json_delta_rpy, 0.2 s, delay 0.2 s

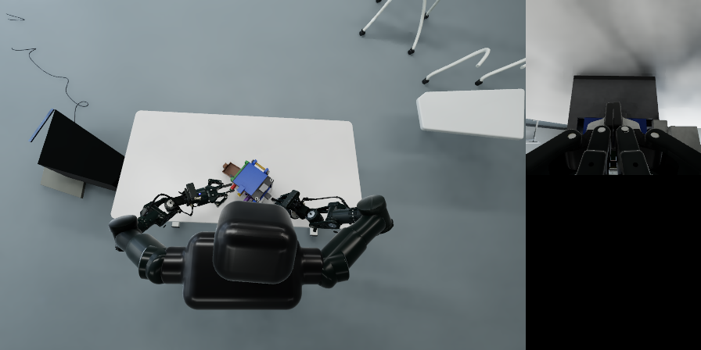R 287 -104 70, 43 57 -70, -80 60 0, 3. L 328 97 118, 38 -89 -24, -92 -39 0, 29. Camera 10 -45 1283, 31 0 -95, 2 -100 1

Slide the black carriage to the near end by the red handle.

{"right": {"position": {"x": -1.4, "y": -1.6, "z": -0.2}, "grip": 0.03}, "left": {"grip": 0.32}}
